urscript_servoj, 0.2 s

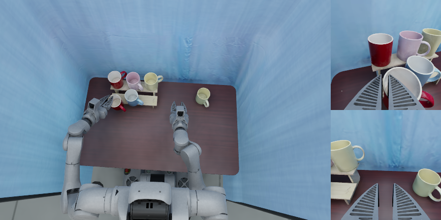R joints -65 -3 -17 -145 27 -72 -40, 510 -115 162, 81 1 -58, 1 -100 0, 34. L joints 69 28 -21 -130 -21 58 -26, 541 293 155, 77 -30 -56, -34 -94 2, 13. Camera 67 -41 1412, 31 0 -95, 2 -100 1
servoj([-1.1388, -0.0527, -0.2990, -2.5298, 0.4754, -1.2547, -0.7051]) # right
rq_move(184) # right
servoj([1.2043, 0.4906, -0.3628, -2.2737, -0.3710, 1.0050, -0.4611]) # left
rq_move(227) # left

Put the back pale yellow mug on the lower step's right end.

servoj([-1.1197, -0.0702, -0.2131, -2.5077, 0.5054, -1.2508, -0.6714]) # right
rq_move(181) # right
servoj([1.0521, 0.5643, -0.2892, -2.1588, -0.3672, 1.0723, -0.4640]) # left
rq_move(255) # left
